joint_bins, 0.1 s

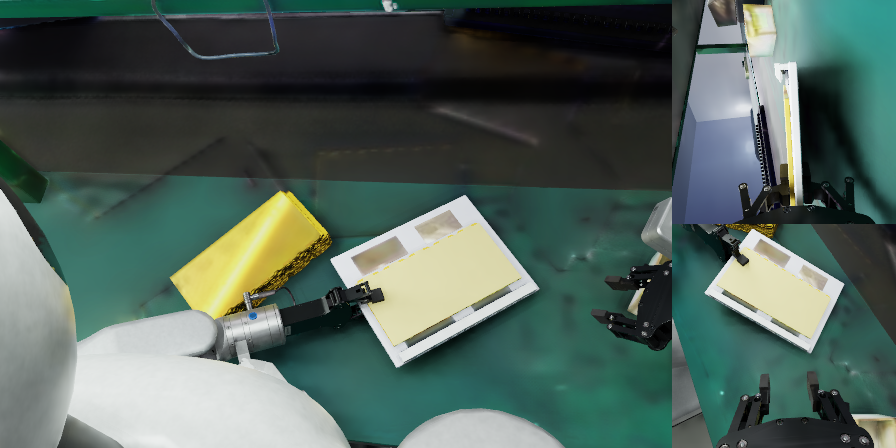R joints 65 114 -94 -107 49 -10 60, 250 -368 205, 28 65 -71, 92 -40 0, 35. L joints -13 37 72 -94 64 -5 14, 285 -86 54, 39 -90 -21, -12 18 -98, 11. Camera 20 -201 873, 41 20 -89, 11 -98 -17

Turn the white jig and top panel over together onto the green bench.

128 128 128 128 128 128 128 128 129 131 129 122 132 133 123 183
